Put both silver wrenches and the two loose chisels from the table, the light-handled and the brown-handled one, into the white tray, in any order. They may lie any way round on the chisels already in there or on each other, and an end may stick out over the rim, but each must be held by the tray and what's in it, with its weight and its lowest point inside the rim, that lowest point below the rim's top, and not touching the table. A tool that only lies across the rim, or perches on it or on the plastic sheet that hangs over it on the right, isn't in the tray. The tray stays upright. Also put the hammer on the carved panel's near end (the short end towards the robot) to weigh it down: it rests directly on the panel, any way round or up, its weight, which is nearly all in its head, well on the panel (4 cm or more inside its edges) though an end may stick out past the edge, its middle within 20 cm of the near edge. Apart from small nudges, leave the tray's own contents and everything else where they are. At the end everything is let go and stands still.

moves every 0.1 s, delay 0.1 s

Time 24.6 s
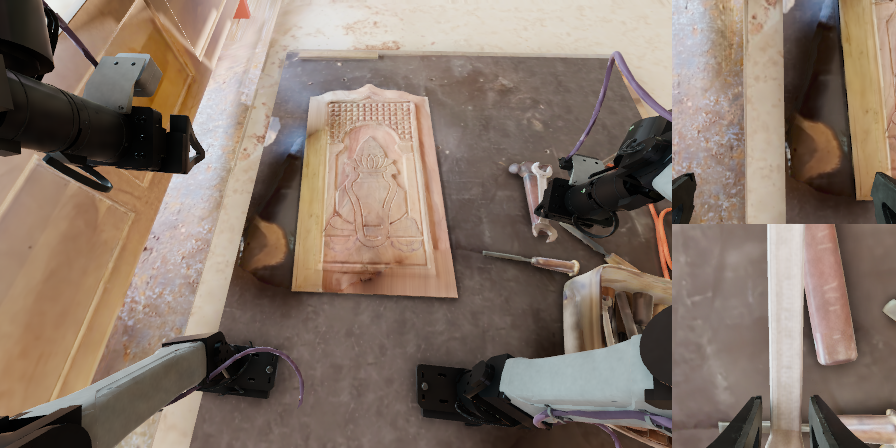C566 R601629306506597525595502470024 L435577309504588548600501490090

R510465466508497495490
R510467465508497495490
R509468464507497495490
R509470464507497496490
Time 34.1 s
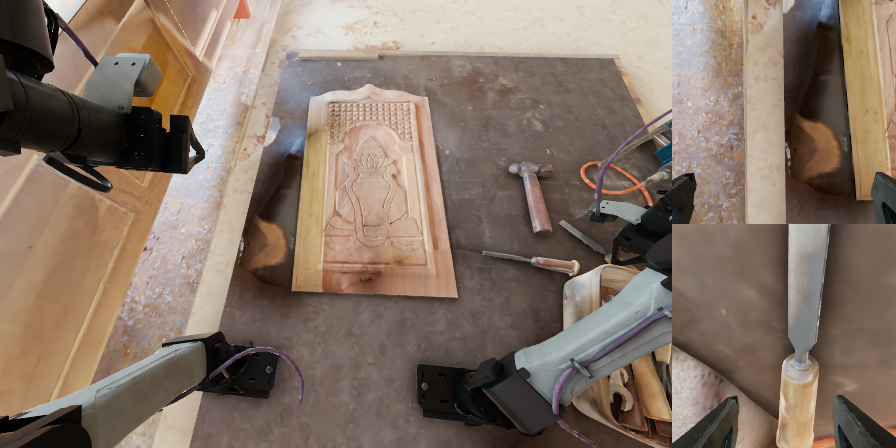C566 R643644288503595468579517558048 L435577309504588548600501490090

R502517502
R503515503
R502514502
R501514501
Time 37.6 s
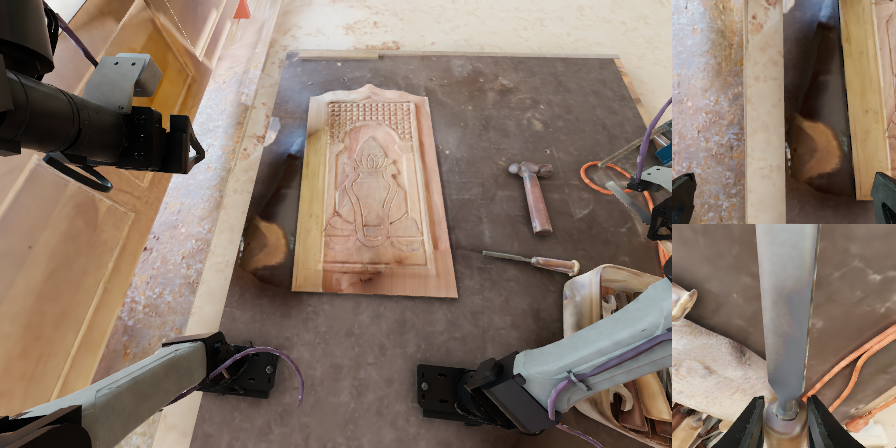C566 R640620290511598484591496541021 L435577309504588548600501490090

R487478465511517492490
R490482469512517491490
R490485471512517491490
R490487470511517492490
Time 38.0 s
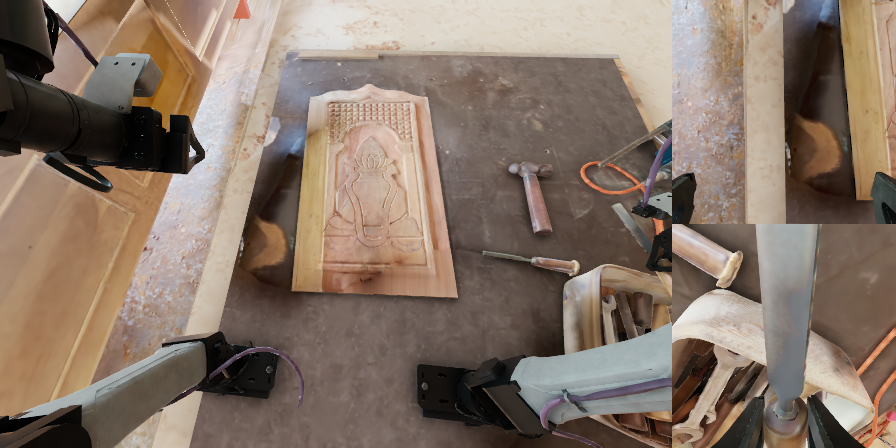C566 R632619275509599486596495527021 L435577309504588548600501490090

R491488470510517493490
R491489470509517494490
R490491469508517494490
R488492469507517495490
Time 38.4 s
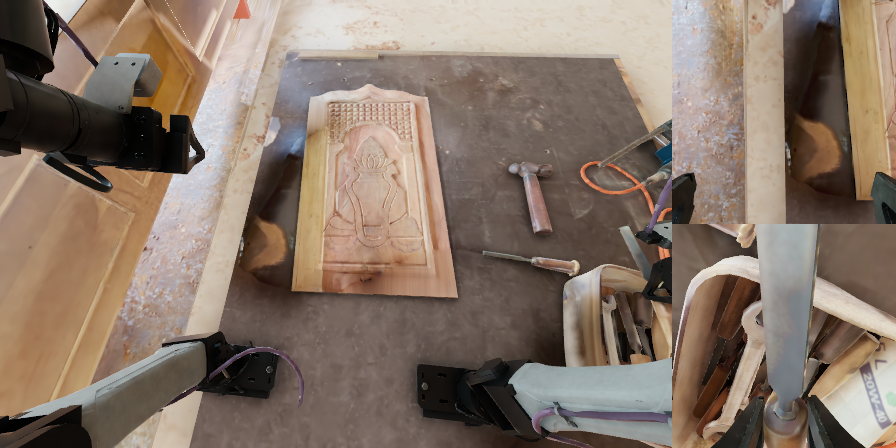C566 R627621263508599488599493511021 L435577309504588548600501490090

R487493468507517496490
R488495469506517496490
R488498468506517497490
R490501473505515498490
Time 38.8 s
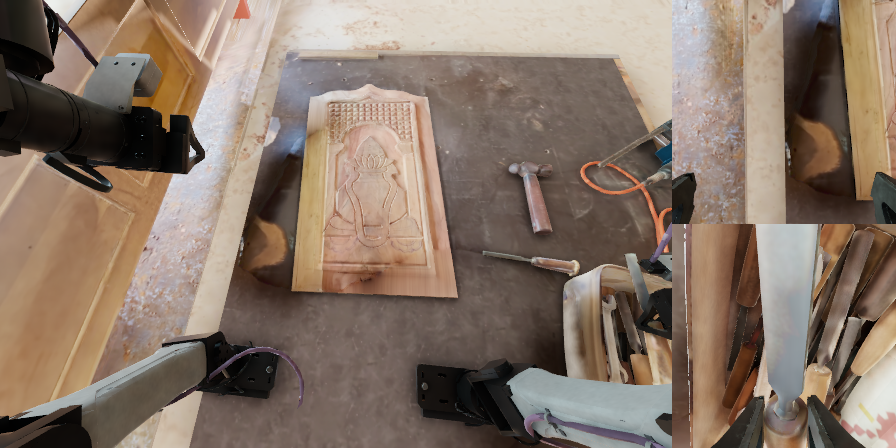C566 R621623251504599489600495495021 L435577309504588548600501490090

R492504477505514498490
R497508487504512498490
R499510493504510497490
R504506499504508496490
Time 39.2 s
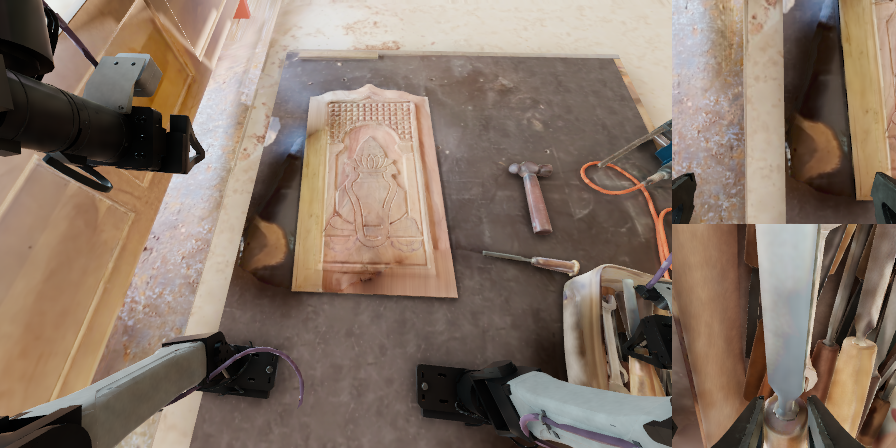C566 R616628243498599489598500482021 L435577309504588548600501490090

R506506501503506496490
R507505502503505497490
R506506502503505498490
R504506502502505499490
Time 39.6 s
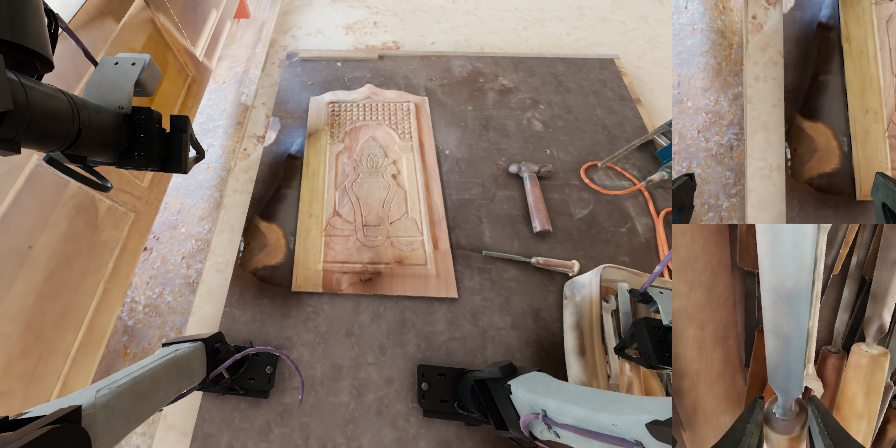C566 R616632242499599490598499479021 L435577309504588548600501490090

R504505502502504498490
R504505502502504498490
R504506502502503499490
R505506502502503499490
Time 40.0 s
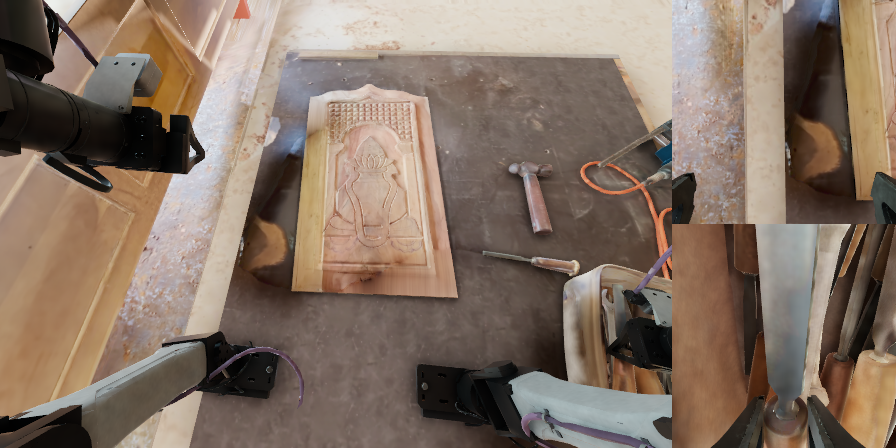C566 R616634242497599489597501477021 L435577309504588548600501490090

R505504502502503499490
R505502502503503498490
R504501502503503498490
R504501502503503498490
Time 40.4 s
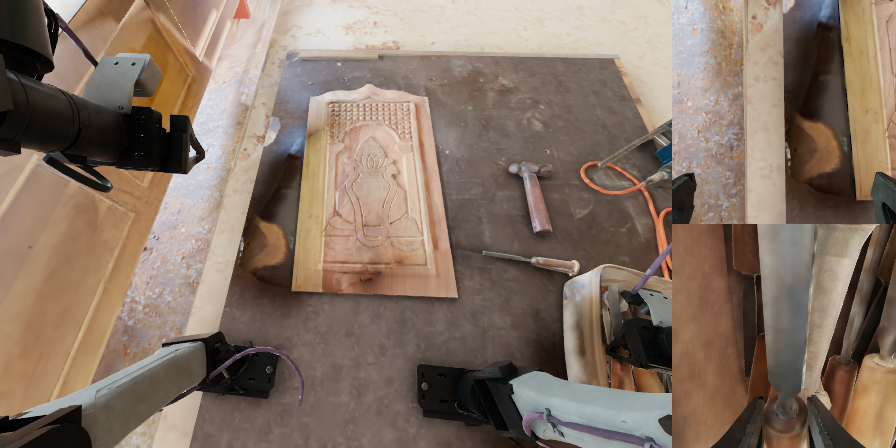C566 R616635242496599489597502477021 L435577309504588548600501490090

R504501502503503498490
R504501502503503498490
R504501503503503498490
R503500503502502499490
R502500504
R502500504
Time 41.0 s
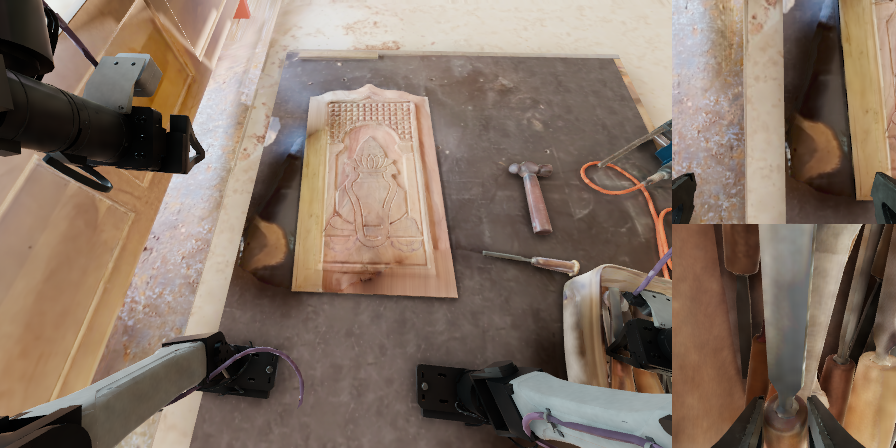C566 R617636242496599489597501475021 L435577309504588548600501490090

R502500504
R501499503
R501499503
R501499503
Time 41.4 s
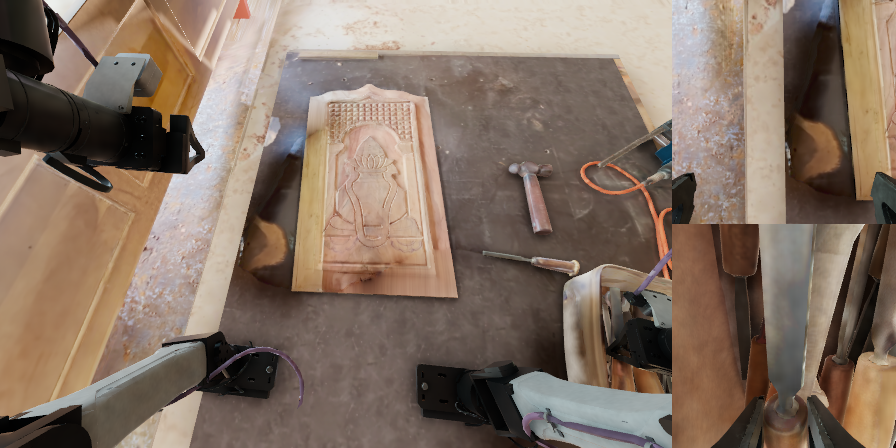C566 R617636242497599490597501474021 L435577309504588548600501490090

R501499503
R501499502
hold
hold
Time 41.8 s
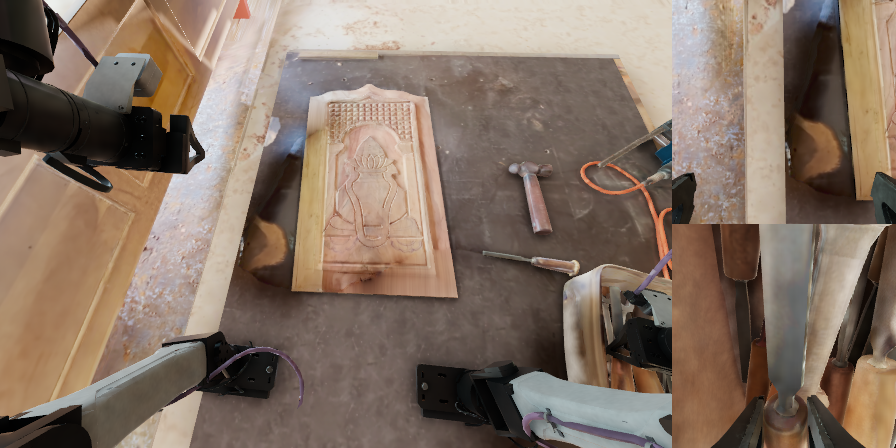C566 R617636242497600491597501474021 L435577309504588548600501490090

hold
hold
hold
hold
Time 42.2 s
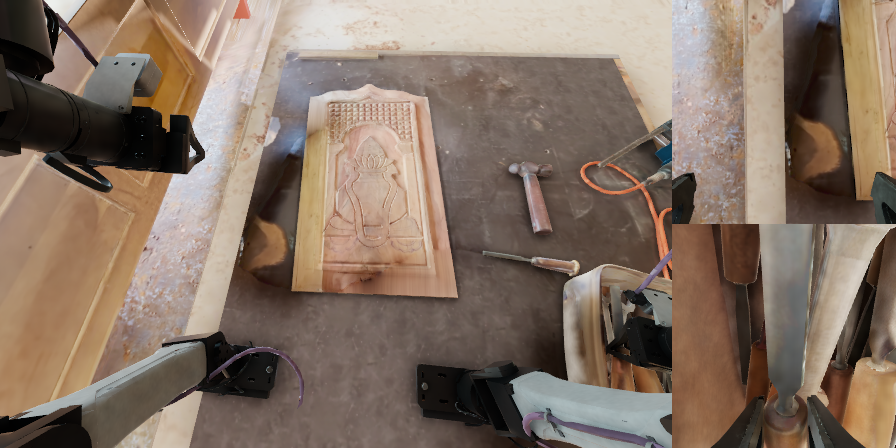C566 R617636243497600491597501474021 L435577309504588548600501490090

hold
hold
hold
hold
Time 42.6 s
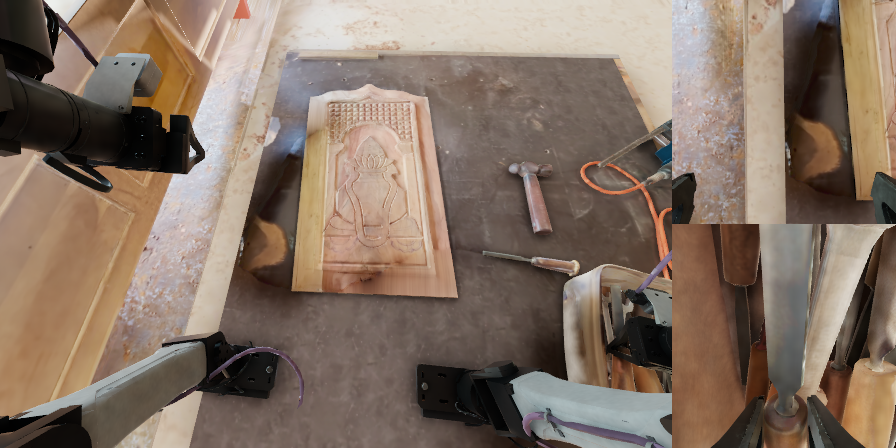C566 R617636243497600492597501474021 L435577309504588548600501490090

hold
R500499499500500499514
R500499499500500499512
R500484500499500499510
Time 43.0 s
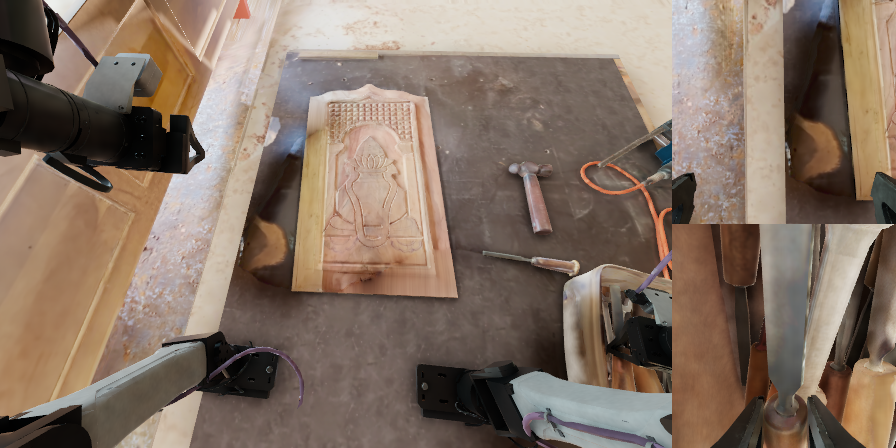C566 R618636243497600492597501474027 L435577309504588548600501490090

R497470500
R494454508498494500500
R489446514497489500500
R483452519497482502513
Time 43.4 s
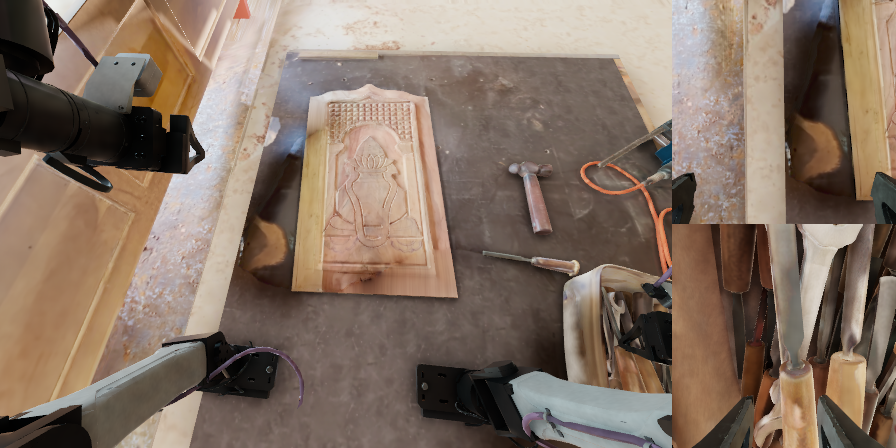C566 R620628246500600494597499476032 L435577309504588548600501490090

R479463517496477503513
R478475515494474504507
R479480516494472503500
R483483518495471501500
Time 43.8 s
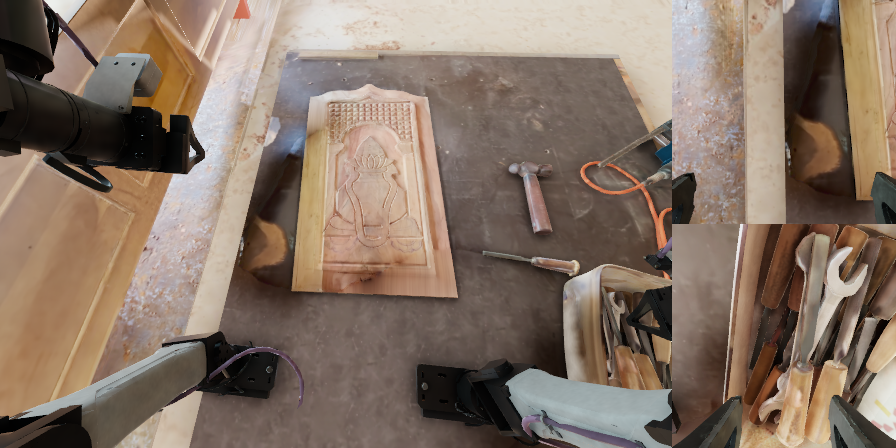C566 R617618255501600494600499498045 L435577309504588548600501490090

R486485519495471500500
R487490519495471500500
R488493520494471499500
R489498519494471499500
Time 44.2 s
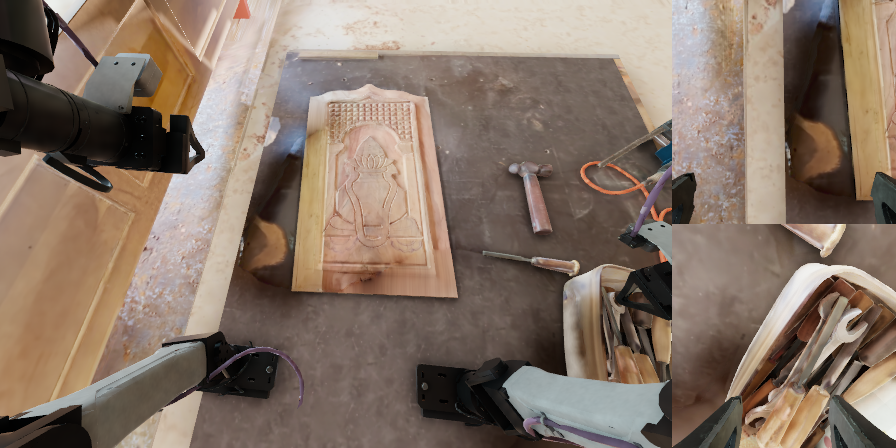C566 R613615264503600495596499526045 L435577309504588548600501490090

R490502519493471499500
R492506519494471499500
R495508521495471498500
R497510521496471497500
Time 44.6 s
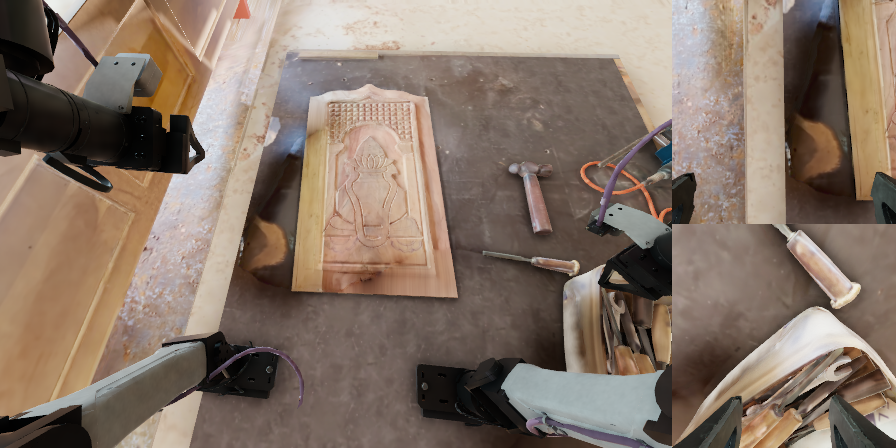C566 R609616272504600493585500553045 L435577309504588548600501490090

R497513521496471496500
R498516519496470496500
R497520517496470497500
R497525514495470497500
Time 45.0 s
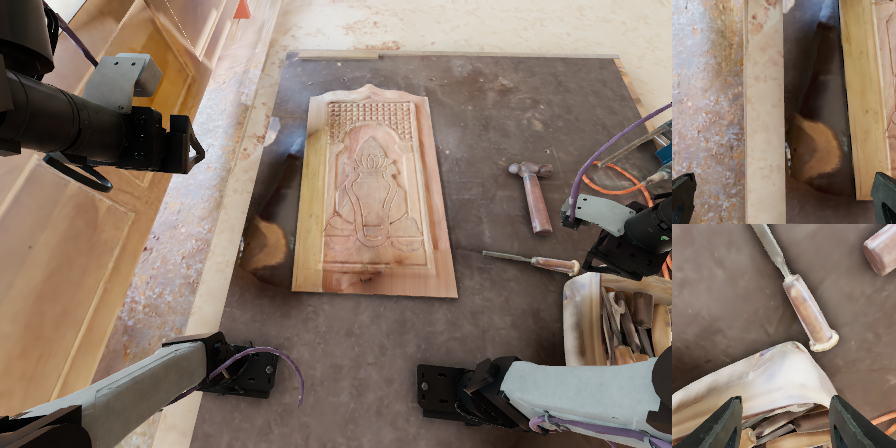C566 R607620281507600496567499574045 L435577309504588548600501490090

R498527513495470497500
R498529511496471496500
R500527508496474496500
R501523505497479496500
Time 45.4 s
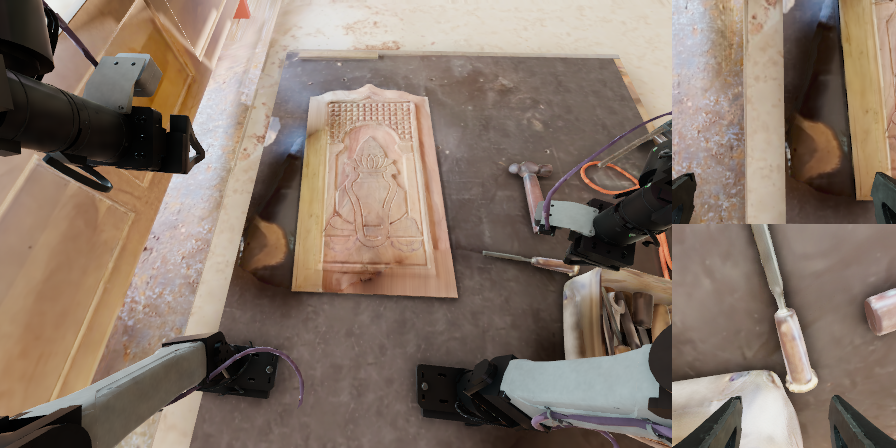C566 R605628286508600497544499590045 L435577309504588548600501490090

R503519503497484496500
R502517500497489496500
R501516498496491497500
R501515497496493497500
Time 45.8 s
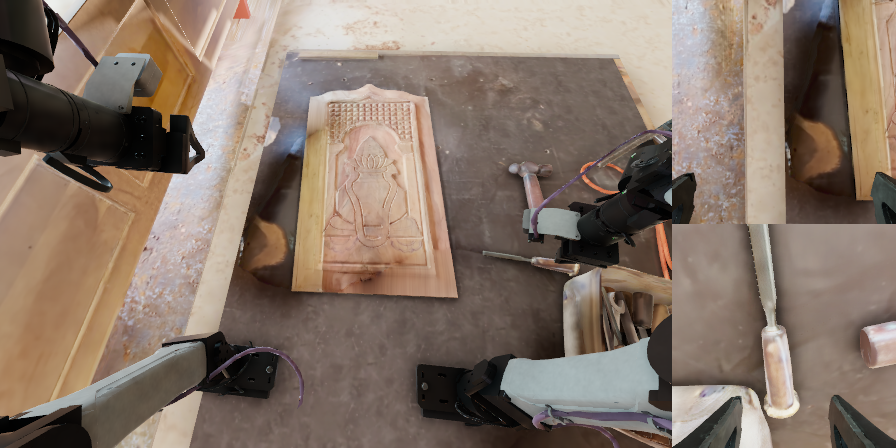C566 R605633289510599499531497595045 L435577309504588548600501490090

R501511496496495497500
R500510494496496497500
R500510494495497498500
R499512493495497498500
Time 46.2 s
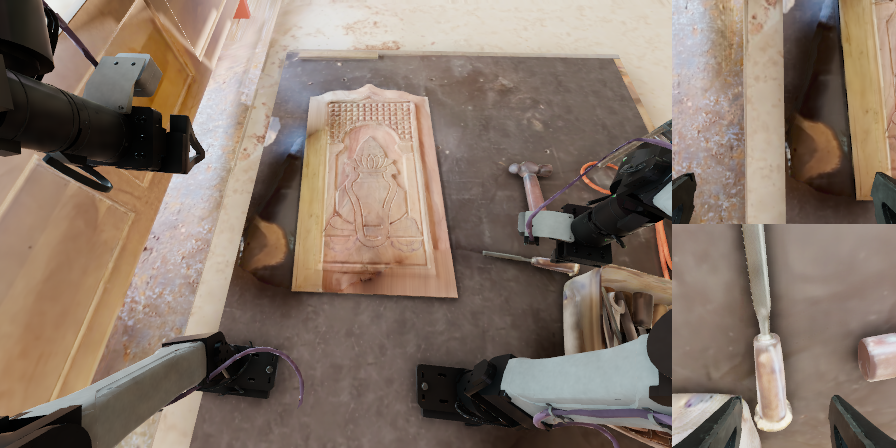C566 R605636290511599501528496596045 L435577309504588548600501490090

R499512493495497498500
R499509492495497498500
R499506492495498498500
R500504492495498498500
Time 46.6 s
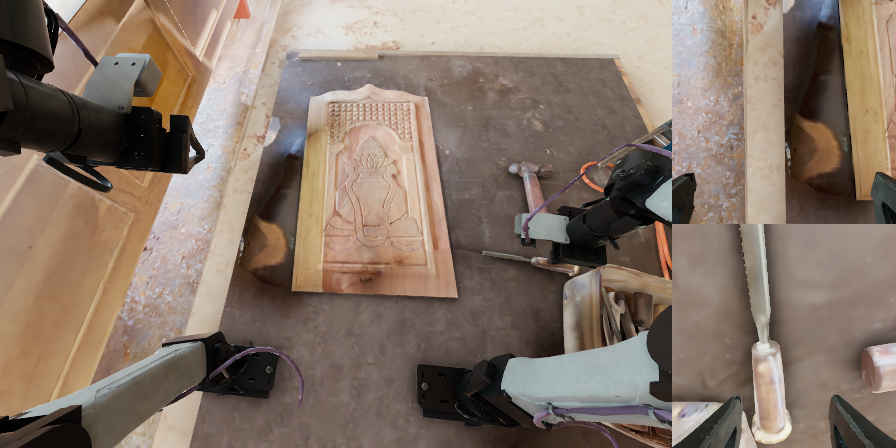C566 R605638290511599501526496596045 L435577309504588548600501490090

R499504492495498498500
R499504491495498499500
R499504491494498499500
R498504492495499499500
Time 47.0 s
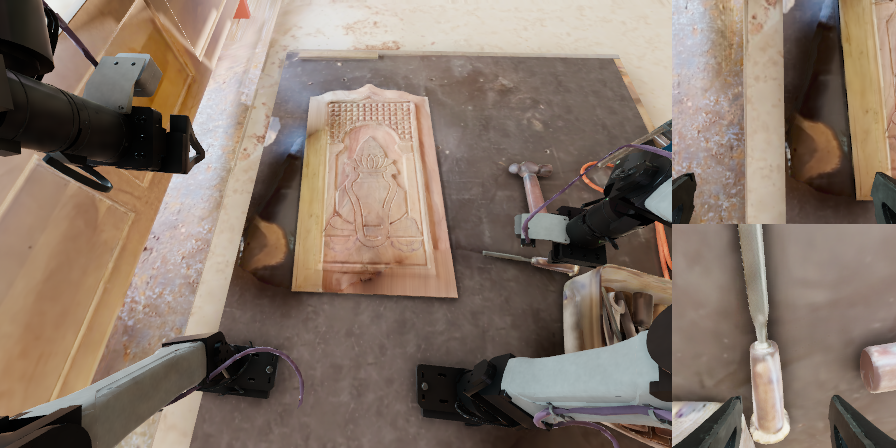C566 R605639290512599501526497597045 L435577309504588548600501490090

R498502493496499499500
R498501494
R499499497
hold
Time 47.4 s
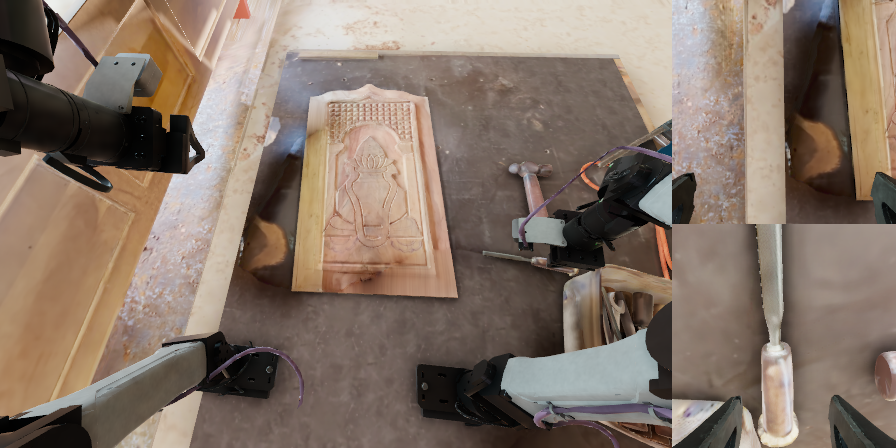C566 R605640288513599497524500597045 L435577309504588548600501490090

hold
hold
hold
hold
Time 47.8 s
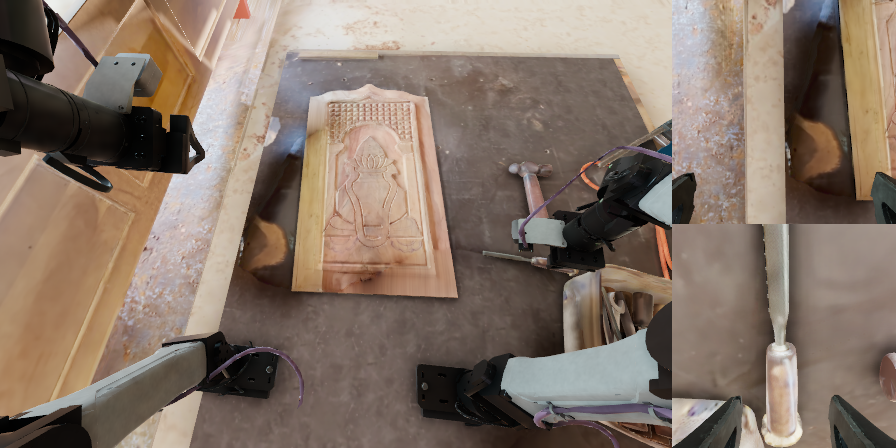C566 R605640288512599496524501597045 L435577309504588548600501490090

R500499501
R500499501
R501499501
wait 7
R502506500
R503514499
R503520498
R502523497
R502521498
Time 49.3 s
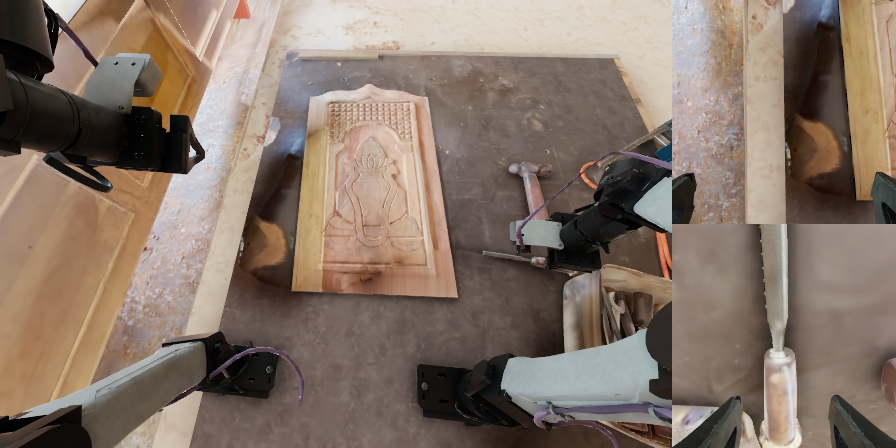C566 R605642288513599497524499597045 L435577309504588548600501490090

R502521498
R502519498
R501518498
R501517497
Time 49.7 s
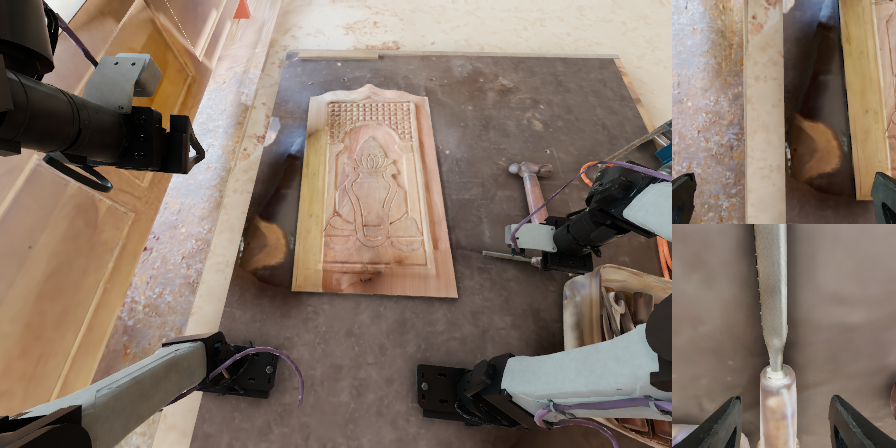C566 R605646288514599498523499597045 L435577309504588548600501490090

R500516496
R499517495
R499516495
R499514496
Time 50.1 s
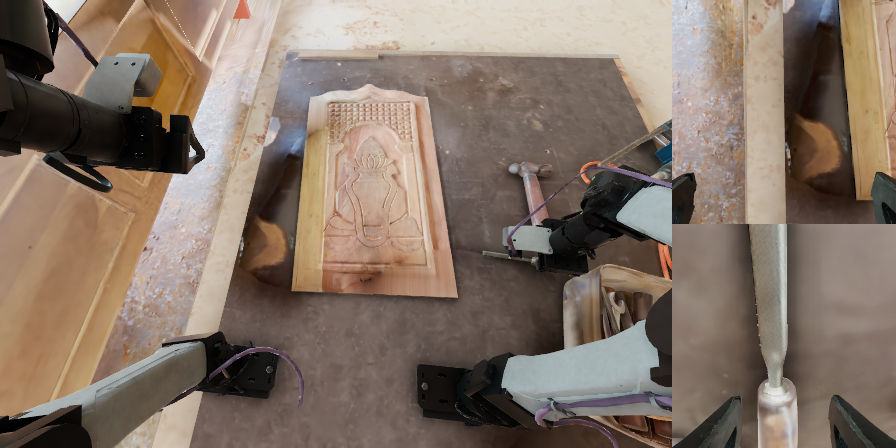C566 R605648288514599498523498597045 L435577309504588548600501490090

R500511496
R500509496
R499509495
R499509495497501502500
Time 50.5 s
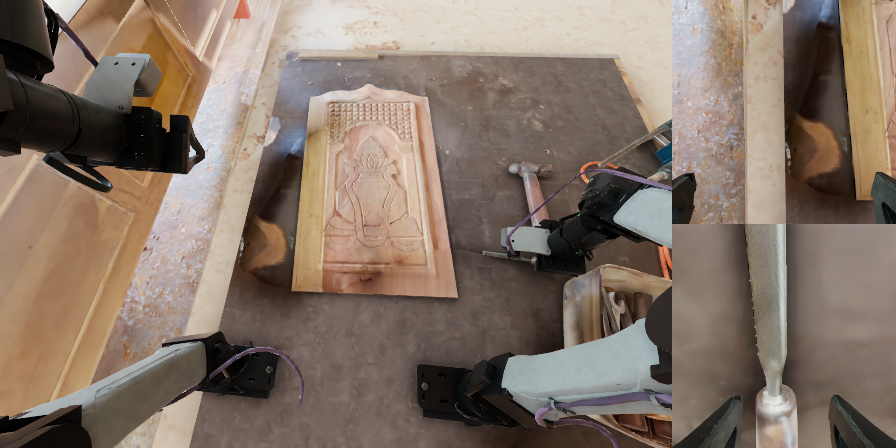C566 R605649288514599499523498597045 L435577309504588548600501490090

R499509495497501502500
R499507495
R500504497
R500504497
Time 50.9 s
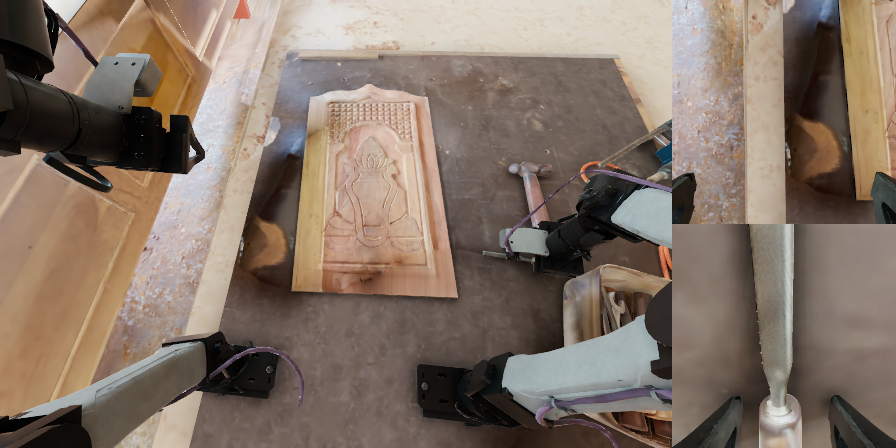C566 R605651288513599497523500597045 L435577309504588548600501490090

R500504497499500501470
R500504497499500501470
R500504498499500501484
R499504497
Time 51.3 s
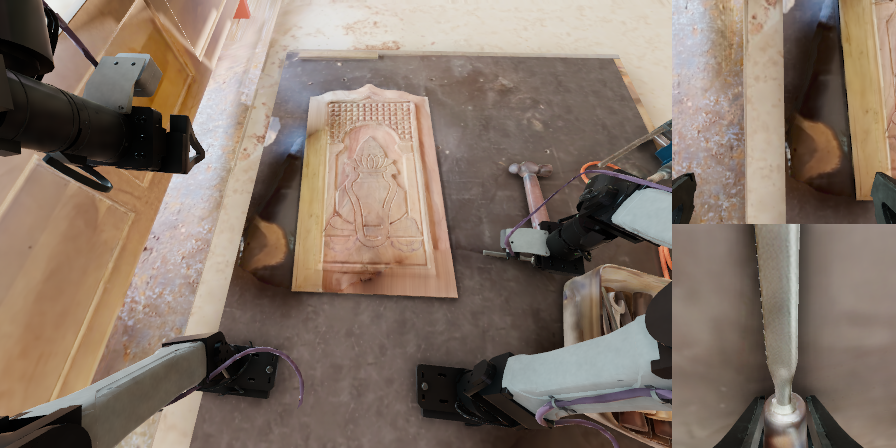C566 R605651288514599497523499597020 L435577309504588548600501490090

R499503497
R499503497499500501495
R500487502501500499480
R500471507502500498490
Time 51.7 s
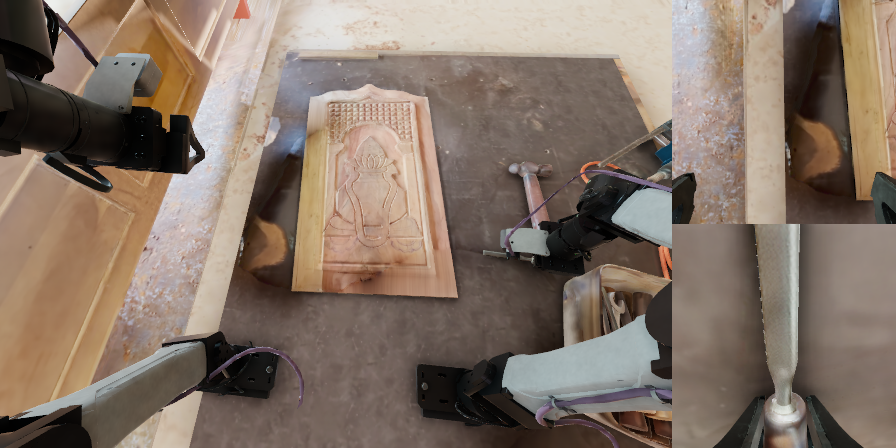C566 R605651288514599497523499597020 L435577309504588548600501490090

R501452511504503497490
R503433517508506495490
R504423519510513494490
R499423516510519496490
